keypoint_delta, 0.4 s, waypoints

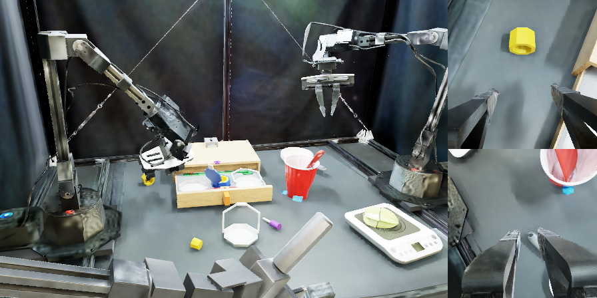R 315 299 997, -1 85 -53, -96 13 23, 15. L -186 461 896, -43 72 55, 80 3 59, 49. Camera 525, 0 39 92, 100 -1 0

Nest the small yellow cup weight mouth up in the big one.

R500500501505498498496500500 L502537477494444542482448542
